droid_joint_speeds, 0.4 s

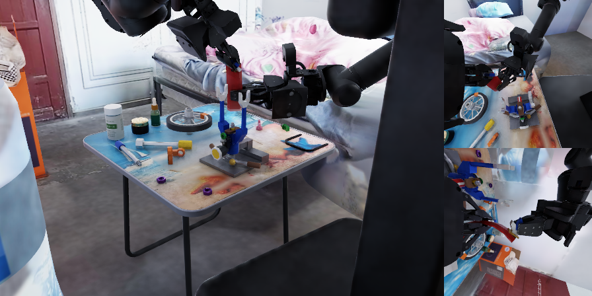R joints -12 -41 62 -79 -22 -36 3, 410 -62 162, 61 79 -6, 78 -58 22, 7. L joints -52 27 -64 -84 -35 -51 -54, 408 -52 248, -5 -60 -80, 17 78 -60, 8. Camera -349 657 461, 69 -61 -40, -66 -75 0

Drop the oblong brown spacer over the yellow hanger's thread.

[0.00, 0.00, 0.00, 0.00, 0.00, 0.00, 0.00, 1.00, -0.24, -0.16, -0.18, -0.02, -0.16, -0.16, -0.27, 1.00]
